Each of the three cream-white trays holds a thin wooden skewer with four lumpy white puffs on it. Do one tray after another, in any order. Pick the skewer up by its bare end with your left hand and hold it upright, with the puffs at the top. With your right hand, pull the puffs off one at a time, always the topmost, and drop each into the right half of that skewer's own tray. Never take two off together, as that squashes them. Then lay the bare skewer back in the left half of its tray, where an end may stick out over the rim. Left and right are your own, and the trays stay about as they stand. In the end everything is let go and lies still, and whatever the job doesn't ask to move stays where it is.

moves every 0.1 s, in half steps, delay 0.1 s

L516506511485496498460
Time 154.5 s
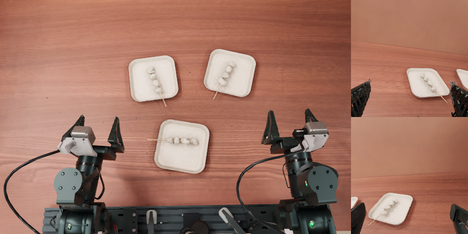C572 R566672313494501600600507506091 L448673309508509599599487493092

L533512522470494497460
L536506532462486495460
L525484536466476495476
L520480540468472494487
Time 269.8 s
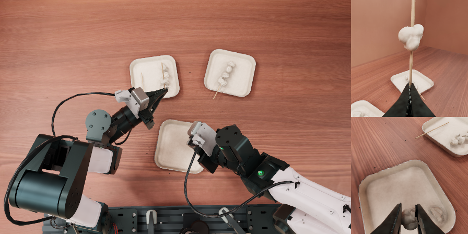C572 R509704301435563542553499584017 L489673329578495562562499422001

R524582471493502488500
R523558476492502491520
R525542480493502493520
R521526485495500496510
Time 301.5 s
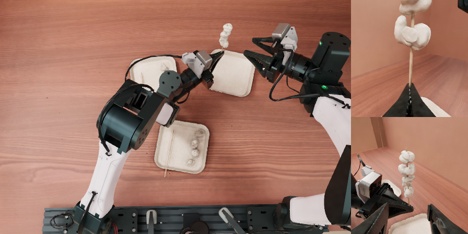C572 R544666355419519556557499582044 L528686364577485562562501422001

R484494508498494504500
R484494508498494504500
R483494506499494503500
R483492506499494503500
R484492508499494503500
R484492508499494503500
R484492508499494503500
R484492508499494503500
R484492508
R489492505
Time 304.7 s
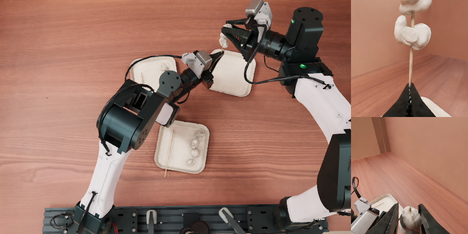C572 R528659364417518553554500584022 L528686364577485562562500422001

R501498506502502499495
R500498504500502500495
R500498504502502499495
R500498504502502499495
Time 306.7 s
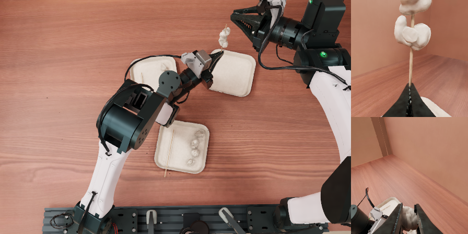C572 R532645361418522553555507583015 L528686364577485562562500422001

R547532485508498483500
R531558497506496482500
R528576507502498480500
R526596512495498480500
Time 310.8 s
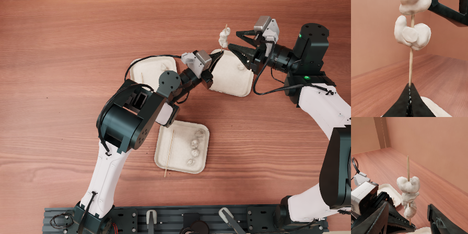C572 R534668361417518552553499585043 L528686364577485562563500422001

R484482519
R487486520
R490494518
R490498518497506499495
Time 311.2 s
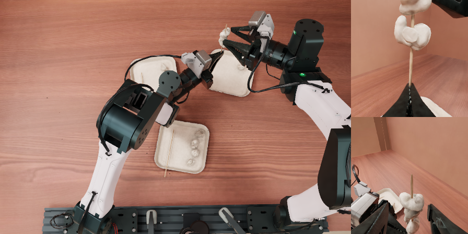C572 R530665362417517553553499585043 L528686364577485562563500422001

R490498518497504499495
R489496516
R492498514
R497500511
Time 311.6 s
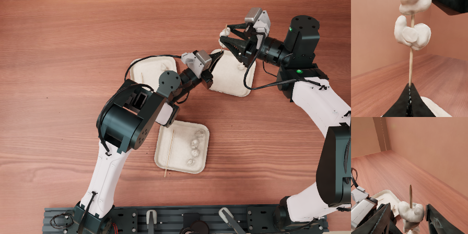C572 R528665364417518552553500585039 L528686364577485562563500422001

R501502509
R501502509
R503502508
R501500509
R501500509
R503500508
R503502508
R503502508
R501502506
R503502508
R503502508
R503502508
R503502508
R503502508
R501502506
R500502504
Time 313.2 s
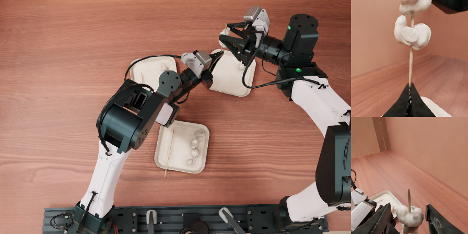C572 R528664364417518553554500584039 L528686364577485562563500422001

hold
hold
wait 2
R498498501502500499495
R500498500502500499495
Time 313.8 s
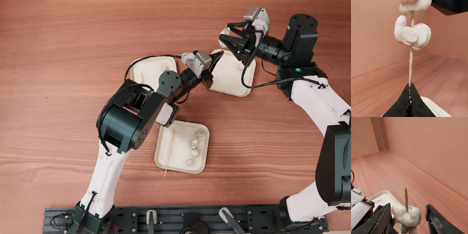C572 R528665365418518554555500584037 L528686364577485562563500422001

R500498500502500499495
R500500500500500500495
R500500500500500500495
R500500500500500500495
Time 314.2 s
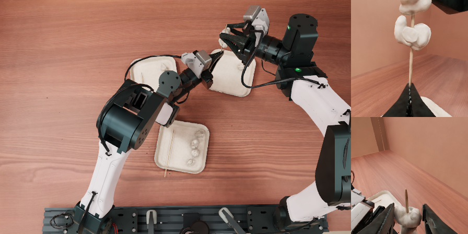C572 R528665365418518554555500584031 L528686364577485562563500422001

R500500500500500500495
R500500500500500500495
R502500499500500500495
R502500499500500500495
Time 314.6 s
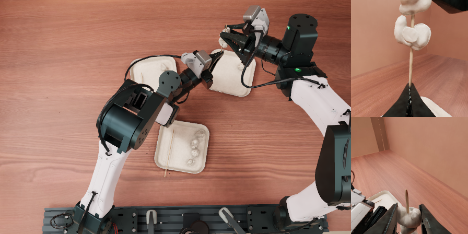C572 R528665365418518554555500584023 L528686364577485562563500422001

R502500499500500500495
R502500499500502500495
R503500501502502499495
R502500499500500500495
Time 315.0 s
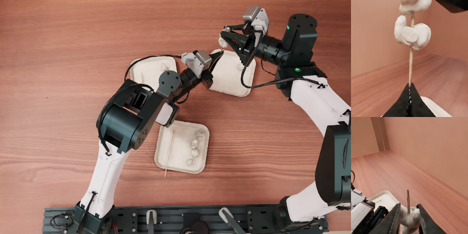C572 R528665365418518553554500584019 L528686364577485562563500422001

R502500499500500500495
R502468499502500499509
R502436496
R502404496506502501500
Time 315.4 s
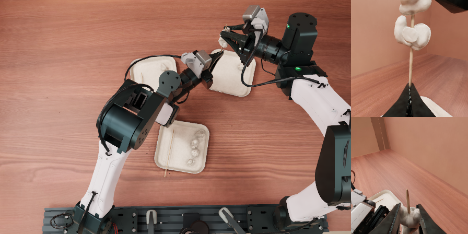C572 R528665365418521553554503584019 L528687364577485562563500422001

R501374494514502501500
R501366494520502502500
R502364496524500501500 L502504499
R507374493524500501500 L501510497
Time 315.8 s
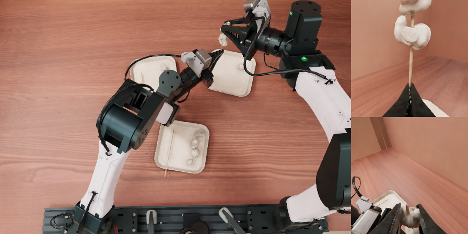C572 R527658365418525551555509583019 L527685364576484562563501423001

R512380488527502502500 L500510496
R525390480527502502500 L501510494
R537402472524502501500 L501510494
R554448462512500497500 L501508494
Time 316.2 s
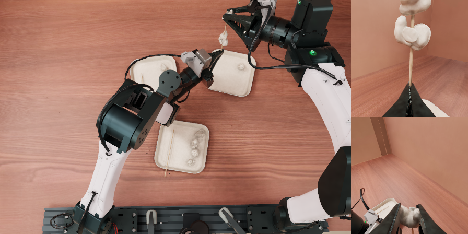C572 R528644364418520553555503584019 L528685364577484562563500422001

R570482457505500492500 L501508497
R561514465504496488500 L501508497
R544534473507494484500 L499508498
R526558481504492483500 L499506498
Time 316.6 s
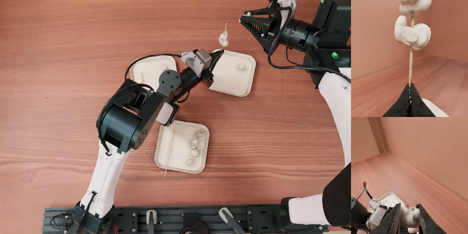C572 R537646361420526554557505582019 L528686364577484562563500422001

R521574489503494482500 L499506498
R522592494497496483500 L501506497
R523608500491498482500 L501506497
R527612502490498480500 L499506498
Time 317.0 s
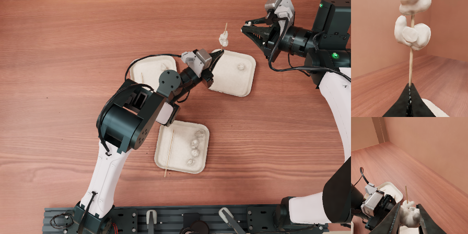C572 R539654360420532552555501584019 L528686364577484562563500422001

R528608504492500479500 L499506498
R529606501493500481500 L499506498
R528606499493500481500 L499506498
R528608499490500480500 L499506498
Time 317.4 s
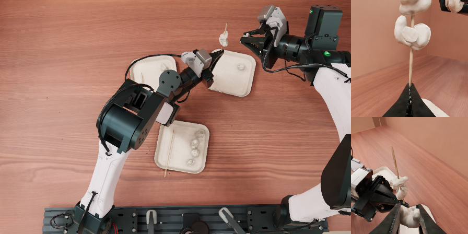C572 R541670362424543549554501584019 L528686364577484562563500422001

R529610498490500480500 L501506497
R529608498490500480500 L501506497
R530608496488500481500 L499506498
R527606495488500481500 L499506498
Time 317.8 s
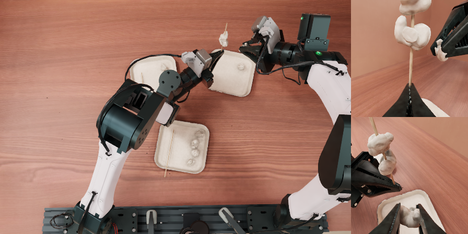C572 R543683363428551547554500584019 L528686364577484562563500422001

R529606494488500481500 L499506498
R529606494488500481500 L499504498
R529606494488500481500
R527600495491500482500
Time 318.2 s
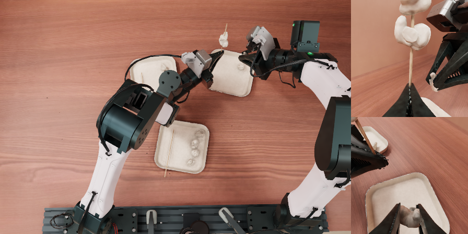C572 R546698364433560543554501584019 L528686364577485562563500422001

R526592496492498484500
R522580494495498489500
R518570496499498494500
R515544493501498497519
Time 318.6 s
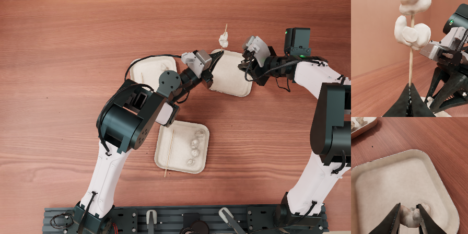C572 R548711365437567540554501584019 L528686364577485562563500422001

R512528485499498498519
R512518485500498500509
R512514485
R513516483
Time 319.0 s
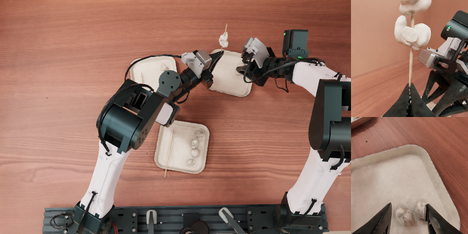C572 R548714366438567540554499584037 L528686364577485562563500422001

R513516483
R500476474506500513507
R489436467514500527507
R479398459520500540500
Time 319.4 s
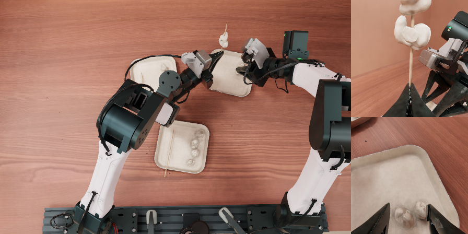C572 R548713364436564542554498584043 L528686364577485562563500422001

R474362462525498548500
R471358457523498552500
R470368451518496552500
R462378453513496551500
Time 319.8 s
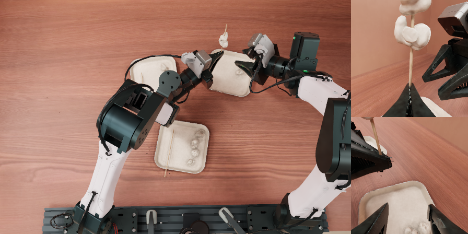C572 R544694364427542553555492583043 L528686364577485562563500422001

R455384457507494550500
R455418469497494537500
R451450474488494526500
R460474485489496516500
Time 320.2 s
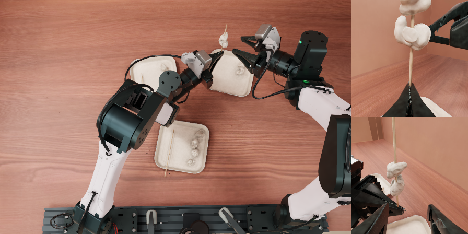C572 R538677363420521556556494583043 L528686364577485562563500422001

R470478493494498509500
R478480499
R480478505
R487478506
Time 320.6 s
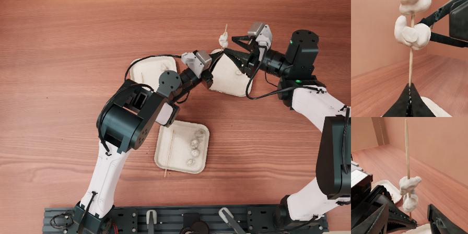C572 R532675362418519554555500584043 L528686364577485562563500422001

R488482507
R488486507
R486486508
R486490508501500502495
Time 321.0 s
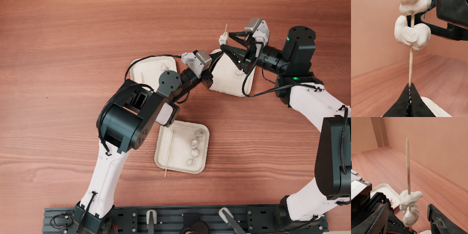C572 R530673363418518554555500584043 L528686364577485562563500422001

R486494508500500500495
R486496508
R490496506
R495498503
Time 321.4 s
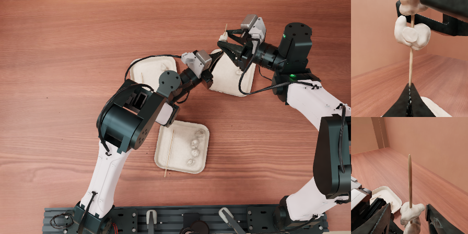C572 R527671365417518554554499584039 L528686364577485562563500422001

hold
hold
hold
R498506504
R495510508
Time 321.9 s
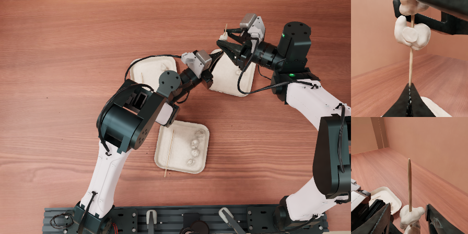C572 R527671365418518554555499584039 L528686364577485562563500422001

R497506507500500500495
R498500504501500502495
R498494501503500501495
R500494500503500501495
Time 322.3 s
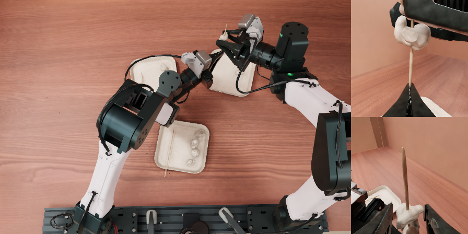C572 R527673366418519554555501584034 L528686364577485562563500422001

R500496500503500501495
R500496500503500501495
R500496500503500501495
R500496500503500501495
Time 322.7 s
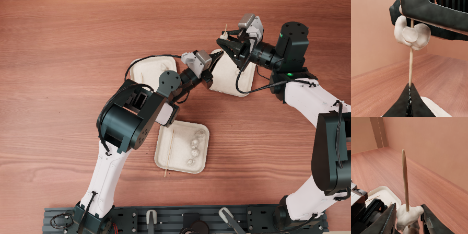C572 R527673366418519554555500584027 L528686364577485562563500422001

R500496500503500501495
R500500500500500500495
R500500500500500500495
R500500500500500500495
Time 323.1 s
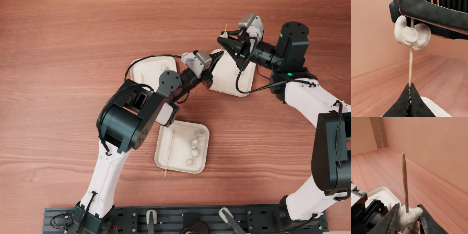C572 R527672366418518554555500583020 L528686364577485562563500422001

R500500500500500500495
R500500500500500500495
R500500500500500500495
R500500500500500500495
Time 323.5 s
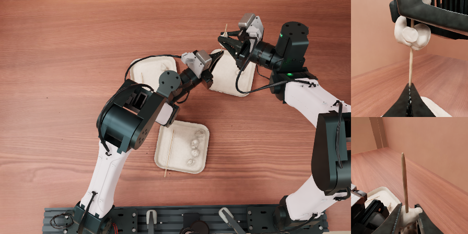C572 R527672366418518554555500583016 L528686364577485562563500422001

R499500498500500500495
R501470497500500500509
R500440496
R500410496
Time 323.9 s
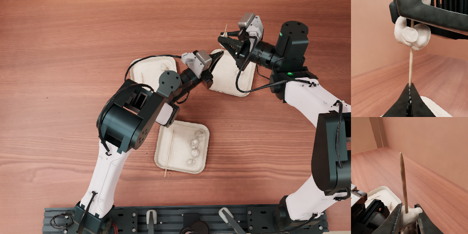C572 R527673366418520554555503583016 L528687364577485562563500422001

R500380496513500502500
R498358497520500502500
R498340497523500502500
R500356496527500502500
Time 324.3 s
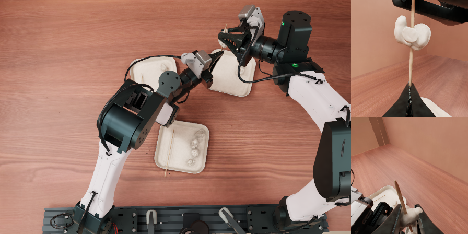C572 R526668366418526552555510583016 L527686364577484562563500422001

R500358496530500503500
R501362494530500503500 L503504498
R505366492528500504500 L502504496
R510370489528500504500 L502504496
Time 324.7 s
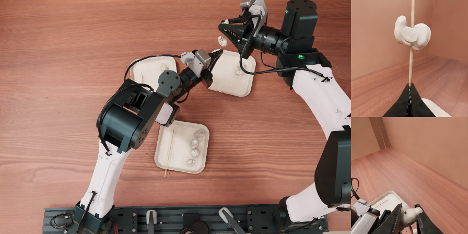C572 R526658366418526552555509583016 L527686364576484563564500423001

R522378479527500502500 L502504496
R536388471524500501500
R553438456513498499500 L500496500
R569478455506498494500 L498496501
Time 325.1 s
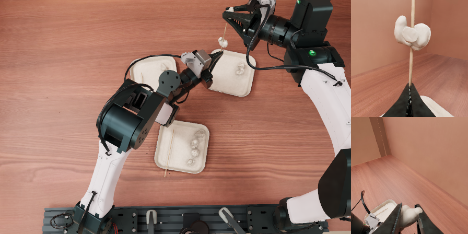C572 R527646364418521554555504583016 L527687364577486562563500422001

R560516460503496489500 L498496501
R545540463504494483500 L500496500
R530564469501494483500 L500496500
R526576477501494483500 L498496501
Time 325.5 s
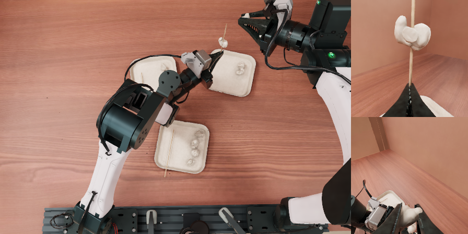C572 R536649361420527553556504583016 L527687364577486562562500422001

R524580483500496481500 L498496501
R525590487496496482500 L498496501
R525602491493498481500 L498496501
R529608494492500479500 L498496501
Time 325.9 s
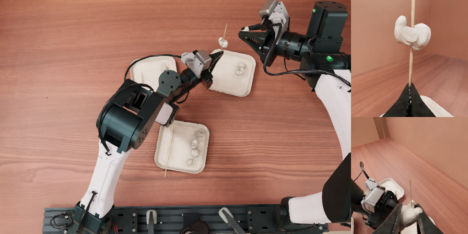C572 R538659359421534550554501584016 L527687364577486562562500422001

R528608492490500480500 L500496500
R530604491492500479500 L500496500
R530606491490500480500
R530606491490500480500 L498496501
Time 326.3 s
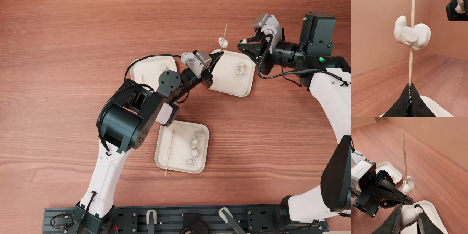C572 R540673359424544548554501584016 L527687364577486562562500422001

R530606488490502480500
R529606487488500481500 L498496501
R530604488490500480500
R530602488490500480500
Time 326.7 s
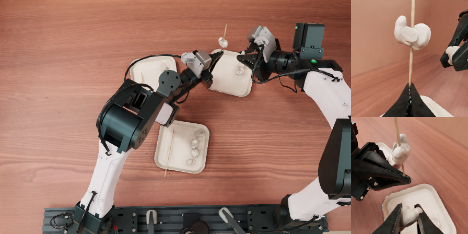C572 R542687359429554545554501584016 L527687364577486562562500422001

R529602487490500480500
R529600487490500480500
R528598485489500483500
R527594483491500485500
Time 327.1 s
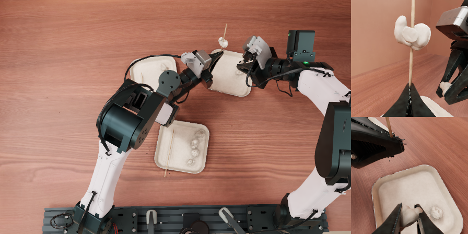C572 R545701359434563542554500584016 L527687364577485562562500422001

R523584484494500490500
R520574483496500493500
R516552481496498498522
R515534479496498500522
